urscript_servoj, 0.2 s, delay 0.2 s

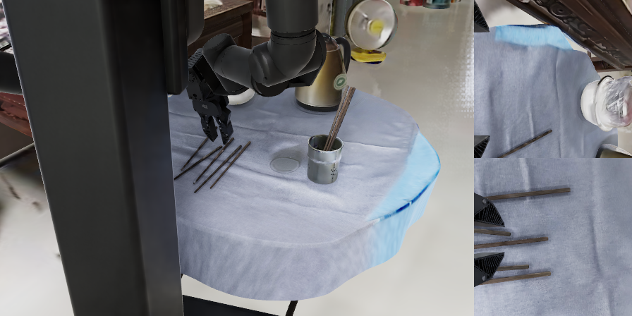R joints -11 -3 45 -78 -70 28 -67, 346 4 43, 31 -7 -95, -19 -98 0, 32. L joints 49 15 -3 -116 6 9 1, 256 231 127, 80 -10 -60, -15 -99 -3, 108. Camera -816 -412 729, 81 26 -52, 31 -95 0
servoj([-0.1923, -0.0595, 0.7927, -1.3663, -1.2232, 0.4907, -1.1713]) # right
rq_move(180) # right
servoj([0.8504, 0.2594, -0.0484, -2.0243, 0.1122, 0.1570, 0.0260]) # left
rq_move(0) # left

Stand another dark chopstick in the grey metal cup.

servoj([-0.2881, -0.0677, 0.8672, -1.2613, -1.3572, 0.4565, -1.1573]) # right
rq_move(179) # right
